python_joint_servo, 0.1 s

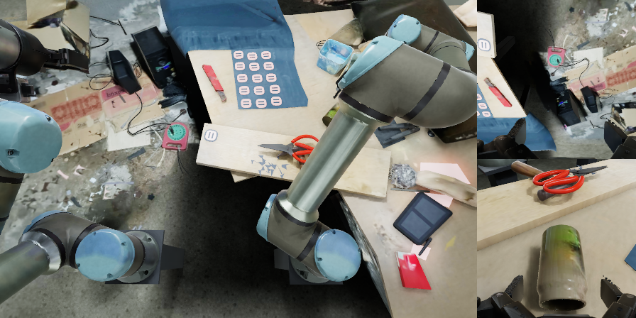R joints 57 -46 72 -71 -85 7, 529 -437 48, -53 47 -70, 67 75 0, 88. L joints 72 -126 111 -103 -81 -16, 378 339 424, 47 1 -88, -1 100 1, 88. Camera -17 -35 898, 36 -1 -93, 0 -100 1
right.servo_j([0.987, -0.810, 1.261, -1.247, -1.478, 0.119])
right.gripper.move(0.088)
left.servo_j([1.257, -2.196, 1.945, -1.799, -1.422, -0.277])
left.gripper.move(0.088)

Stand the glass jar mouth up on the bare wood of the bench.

right.servo_j([0.989, -0.819, 1.289, -1.270, -1.475, 0.120])
